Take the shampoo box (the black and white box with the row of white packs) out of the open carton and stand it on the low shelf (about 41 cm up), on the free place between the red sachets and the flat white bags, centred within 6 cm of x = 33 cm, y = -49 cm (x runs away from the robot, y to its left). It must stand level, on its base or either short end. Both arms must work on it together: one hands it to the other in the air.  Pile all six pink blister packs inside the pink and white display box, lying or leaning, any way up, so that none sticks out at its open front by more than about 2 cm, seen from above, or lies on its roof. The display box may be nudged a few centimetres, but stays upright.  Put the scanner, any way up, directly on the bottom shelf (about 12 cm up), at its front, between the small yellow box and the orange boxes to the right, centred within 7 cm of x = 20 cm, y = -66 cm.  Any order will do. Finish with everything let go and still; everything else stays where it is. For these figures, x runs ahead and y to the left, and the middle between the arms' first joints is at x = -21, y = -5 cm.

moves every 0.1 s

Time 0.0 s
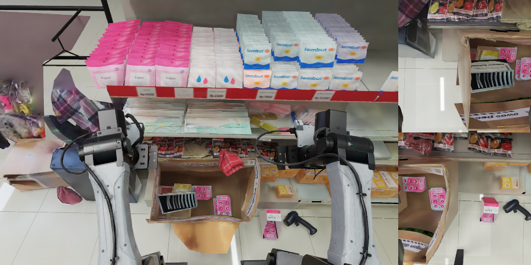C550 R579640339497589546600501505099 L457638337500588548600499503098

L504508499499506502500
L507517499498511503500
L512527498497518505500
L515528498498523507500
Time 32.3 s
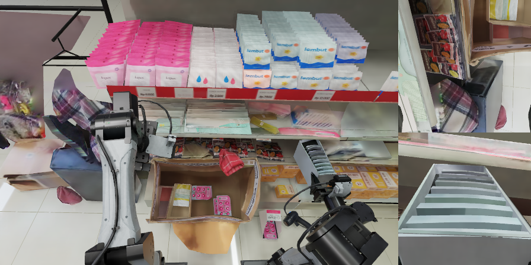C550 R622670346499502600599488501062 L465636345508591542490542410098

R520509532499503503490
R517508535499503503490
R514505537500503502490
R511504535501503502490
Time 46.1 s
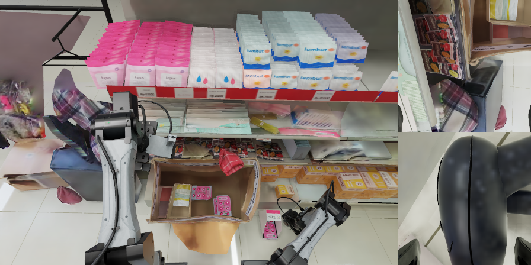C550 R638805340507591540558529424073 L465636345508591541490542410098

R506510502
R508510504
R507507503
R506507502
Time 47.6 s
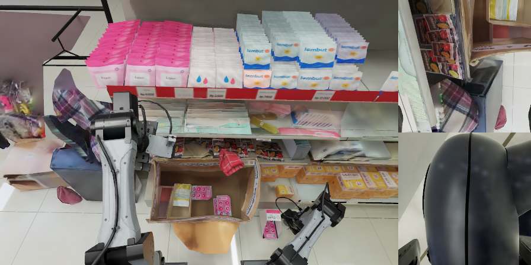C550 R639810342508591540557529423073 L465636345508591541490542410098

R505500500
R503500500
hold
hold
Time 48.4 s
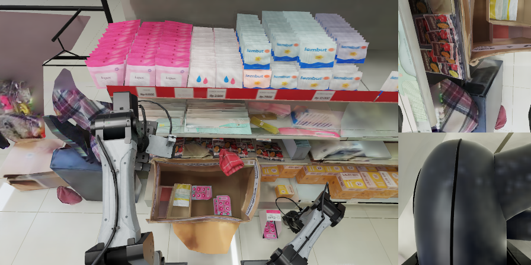C550 R640810342509592539557527422048 L465636345508591541490542410098

R501500501501500500460
R501500501501500500460
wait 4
R501492498
R502485495501499499490
R502473491
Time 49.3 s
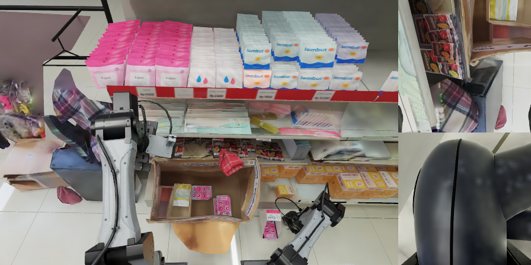C550 R638810340508592538557527422048 L465636345508591541490542410098

R505461491502499498490
R519441497504495495490
R536424506507491490490
R539435515508491489490
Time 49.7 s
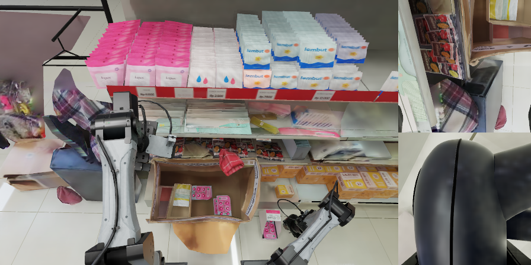C550 R637799334506593537558527423048 L465636345508591541490542410098

R542433524508486488490
R535435526506482489490
R529433531504477491490
R532429538505476490490
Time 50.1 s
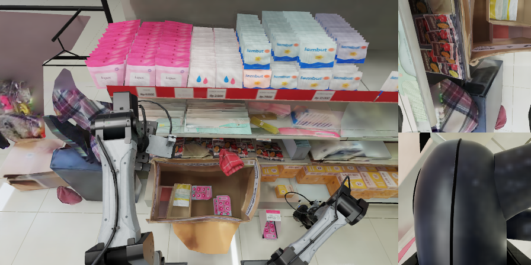C550 R646783342507590542570525433048 L465636345508591541490542410098

R532438544505477491490
R528449546505478492490
R521457544503480494490
R509468532502484496490
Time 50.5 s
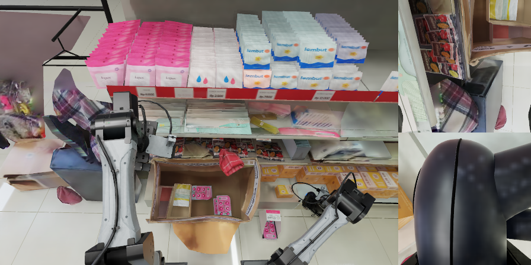C550 R656772354506589546582521447048 L465636345508591541490542410098

R506481533502487498490
R506492534502489498490
R510497536503491498490
R505505529502493499490
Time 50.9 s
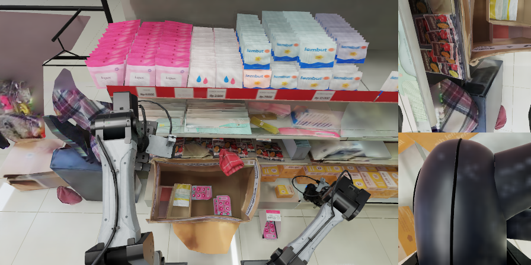C550 R660771364505588548587520454048 L465636345508591541490542410098

R498510520501495501490
R497506512501497501490
R499503510502497500490
R503500511502498499490
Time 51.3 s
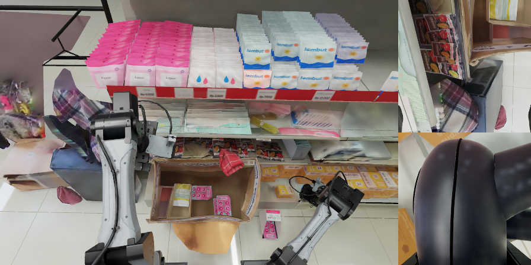C550 R658777365502589546587521456048 L465636345508591541490542410098

R506499513503498498490
R505499513504498498490
R503499511503498498490
R503499510503498498490
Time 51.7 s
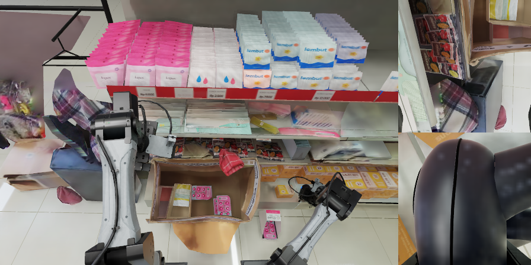C550 R658780366501589545587521456048 L465636345508591541490542410098

R504498510504498498490
R505498510504498497490
R504499509503499497490
R504499508503499497490
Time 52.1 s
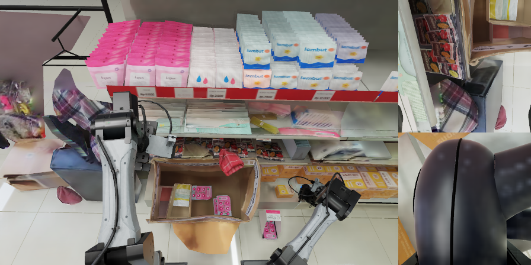C550 R658780367501589547587522456048 L465636345508591541490542410098

R504499507502499497490
R504499506502499497490
R504499506502499497490
R504499506502499497490
R504499506502499497490
R504499506502499497490
R504499505502499497490
R504499505502499497490
R504499505501499497490
R504499505501499497490
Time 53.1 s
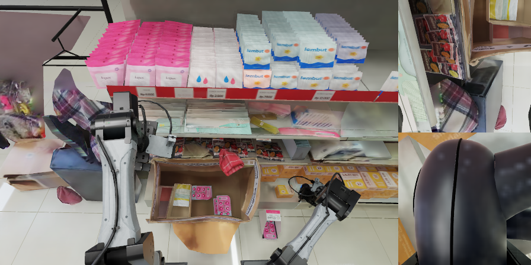C550 R658780368501588547587523457048 L465636345508591541490542410098

R504499504501499497517
R503499504501499497517
R503499503501499497516
R502498502
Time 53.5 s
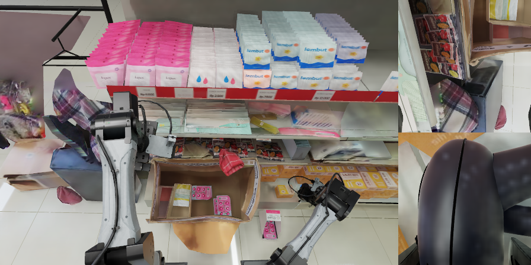C550 R659781368502587549588522457064 L465636345508591541490542410098

R501498501
hold
R499490495
R499482490
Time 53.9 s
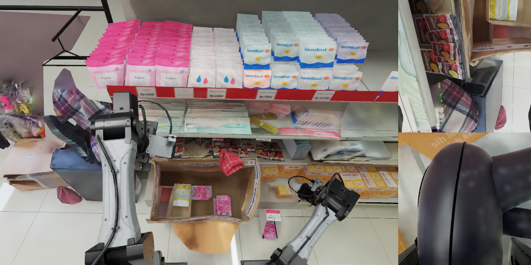C550 R658781368502587548588522457064 L465636345508591541490542410098

R497468482
R503448481
R504439484502496494500
R502442483503494491500
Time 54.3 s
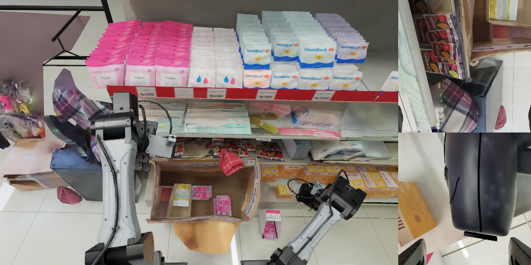C550 R652774360499589545588522458064 L465636345508591541490542410098

R491455479501492492500
R490472483500493494500
R486479482499492494500
R484478480499492493500
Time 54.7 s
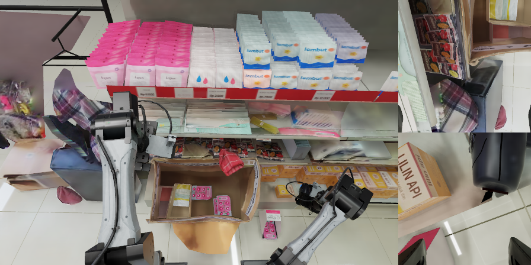C550 R645769353498590544591520463064 L465636345508591541490542410098

R478475476498490492500
R490474486499492492500
R491475488500492491500
R487477485499491491500
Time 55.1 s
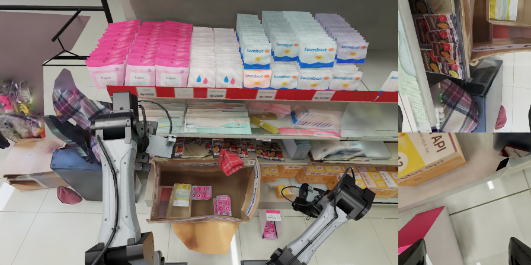C550 R638765345498591541594516469064 L465636345508591541490542410098

R476478477498490492500
R484481485499492493500
R484481487499491492500
R482481486499490491500
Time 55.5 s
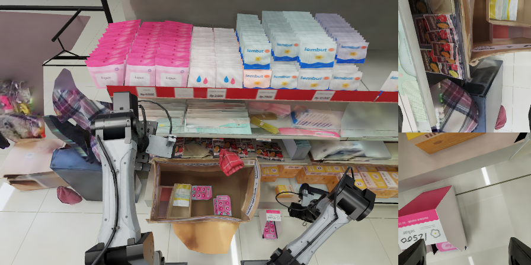C550 R630763338498593538596512475064 L465636345508591541490542410098

R474480480498489492500
R482483486499491493500
R487484489499492493500
R490485491500493493500
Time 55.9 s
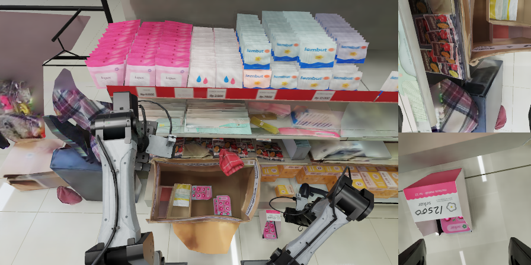C550 R622761332498594535598508483064 L465636345508591541490542410098

R487485489499493494500
R489486490499493494500
R492487493500494495500
R495488495500495495500
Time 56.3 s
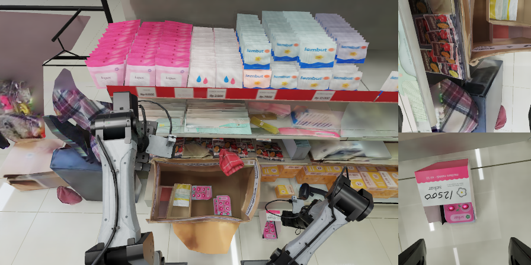C550 R618760328499594534599506487064 L465636345508591541490542410098

R496489496500496496500
R496489496500496496500
R495489495500496497500
R494489495500496497500
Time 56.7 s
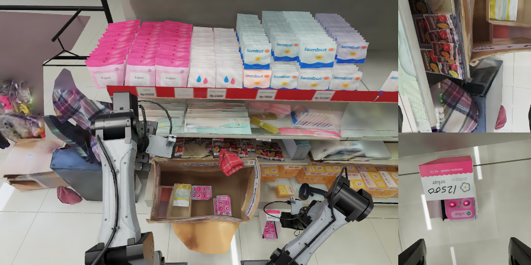C550 R616759327500594533599504489064 L465636345508591541490542410098

R494489495500496497500
R496490497500497497500
R498490498500497497500
R500491500500498497500
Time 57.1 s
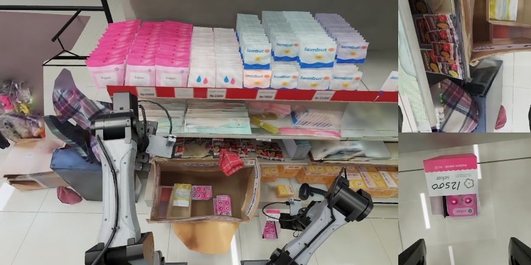C550 R615759326500594533600503491064 L465636345508591541490542410098

R500491500500498498500
R500491499
R500491499
R500491499
R500491499
R500491499
R500491499
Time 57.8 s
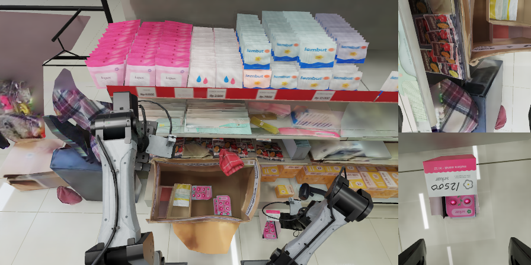C550 R615758326501594534600502492064 L465636345508591541490542410098

R499493499
R498497497
R497500496
R497501496
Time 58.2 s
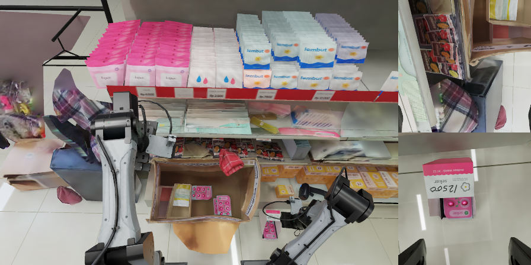C550 R615756326502594534600501493064 L465636345508591541490542410098

R497501497
R498501497
R498501497
R498501497
R498501497
R498501497
R498500498
R499500498
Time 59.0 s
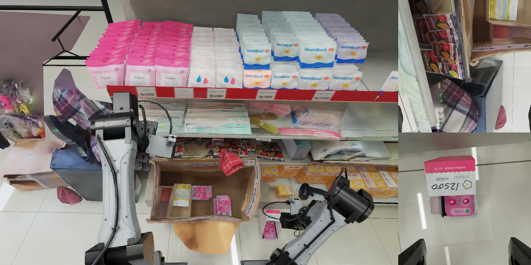C550 R615756326501594533600501493064 L465636345508591541490542410098

hold
hold
R491484498499496499534
R483468497499491499534
R474450497498485498518
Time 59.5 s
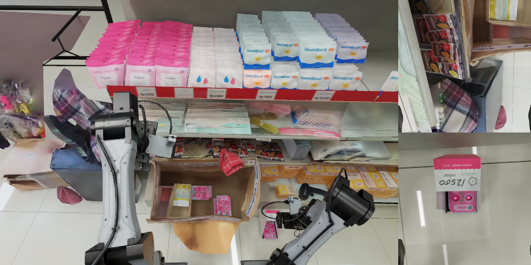C550 R612750325501594533600500498098 L465636345508591541490542410098

R469442497498481498500
R463442492496480499500
R457445485494479501500
R454448479492479502500
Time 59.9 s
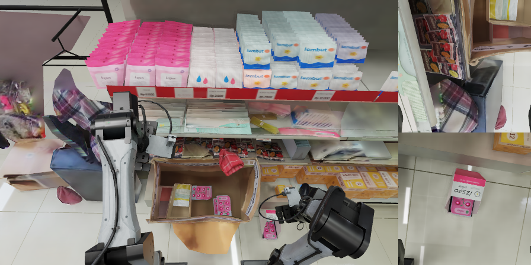C550 R604727328501593538598491519098 L465636345508591541490542410098

R452450476491479502500
R450451473491480502500
R451450474491480502500
R454447476492480501500
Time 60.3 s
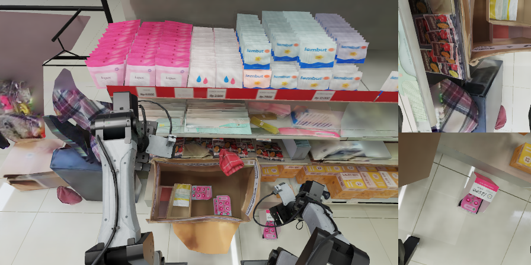C550 R590708323496593536591488540098 L465636345508591541490542410098

R456445478493480500500
R451449478494480499500
R448453479494480499500
R449468485495483499500
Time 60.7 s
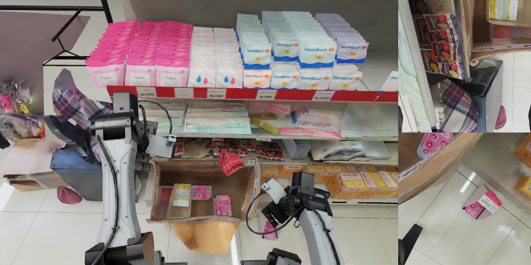C550 R574691320490593535576484563098 L465636345508591541490542410098

R455479491495488500500
R460488497497492500500
R475490501
R474492508502499499500
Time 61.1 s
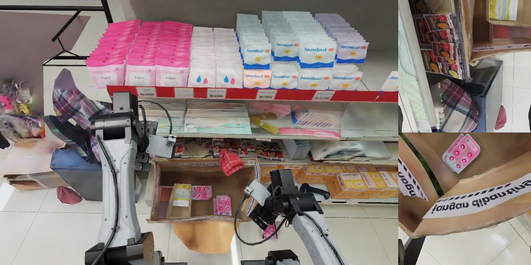C550 R561687317485594531564485575098 L465636345508591541490542410098

R470494513503498499500
R460494516505495499500
R470493518505498500500
R470494521507499501500
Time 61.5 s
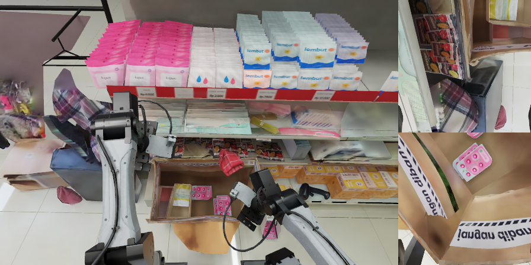C550 R550689317485595528555485582098 L465636345508591541490542410098

R466495523508499501500
R457495524509496501500
R465494522508498502500
R465494524508499502500
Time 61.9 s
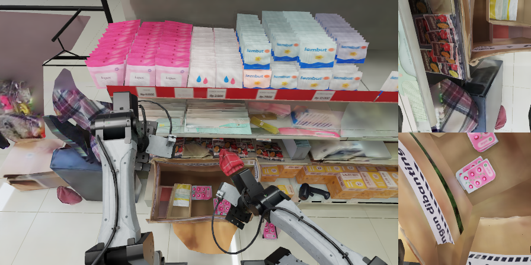C550 R540691320484594529548481586098 L465636345508591541490542410098

R462495525509498502500
R453498525509495502500
R463497523508498502500
R463497526509498503500
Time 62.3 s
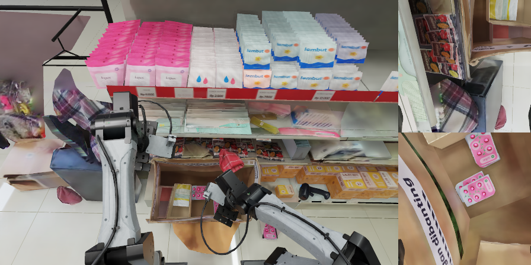C550 R529693323483594531540478589098 L465636345508591541490542410098

R461498529509497503500
R454502530509495503500
R462501526508496503500
R466503530509495503500
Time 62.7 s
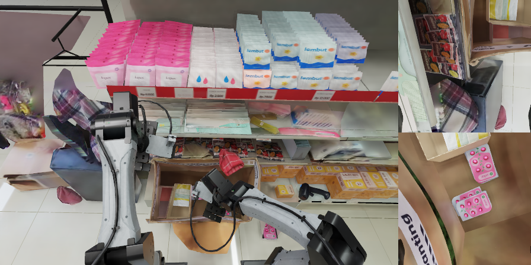C550 R519697327482593533534474590098 L465636345508591541490542410098

R467506535509494504500
R463512540509492503500
R469508534508493503500
R472512532509493504500
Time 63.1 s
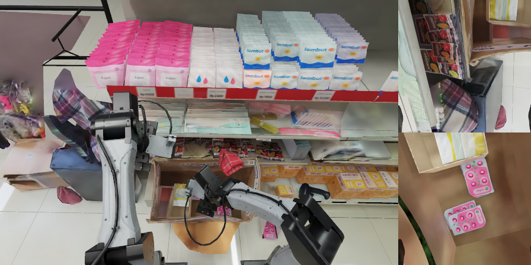C550 R512703334480592535528471592098 L465636345508591541490542410098

R473516532509492504500
R472525534508491504500
R476520528507492503500
R478520527507493505500
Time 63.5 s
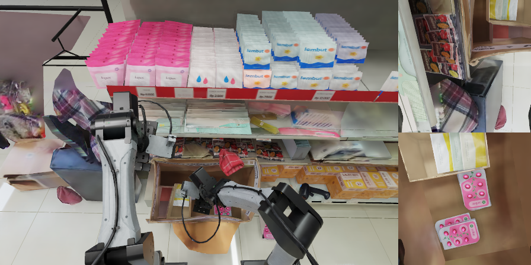C550 R508712339479591537519467593098 L465636345508591541490542410098

R479522528508492506500
R480531528507492506500
R484528522505493505500
R488529520505493505500
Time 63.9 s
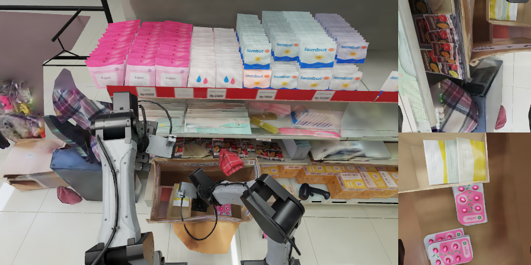C550 R504721344474589538513464592098 L465636345508591541490542410098

R491531519505493505500
R494540520504493505500
R496534515502494504500
R500532514502494505500
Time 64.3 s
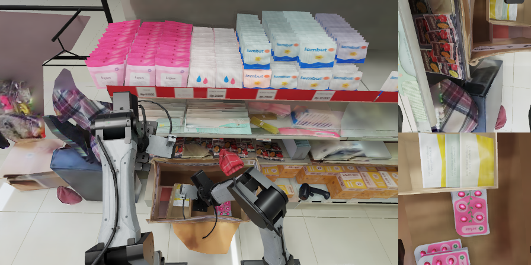C550 R504733348471588538508463593098 L465636345508591541490542410098

R503531514502493507500
R508538514501493507500
R507532510500494506500
R511528506499493506500
